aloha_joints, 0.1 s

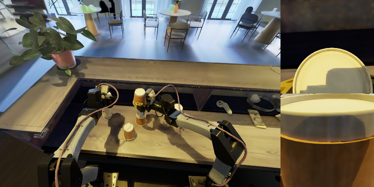R joints 40 107 71 31 -21 -2, 393 90 256, 50 86 -7, 87 -50 2, 79. L joints 1 74 59 -13 3 2, 410 307 242, 87 -4 -49, -4 -100 0, 61. Camera -80 76 811, 69 2 -73, 4 -100 1
[0.012, 1.298, 1.026, -0.234, 0.045, 0.028, 0.64, 0.690, 1.860, 1.243, 0.538, -0.360, -0.041, 0.83]

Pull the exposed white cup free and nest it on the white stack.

[0.112, 1.338, 0.952, -0.067, -0.001, 0.005, 0.60, 0.752, 1.776, 1.274, 0.378, -0.298, -0.033, 0.80]
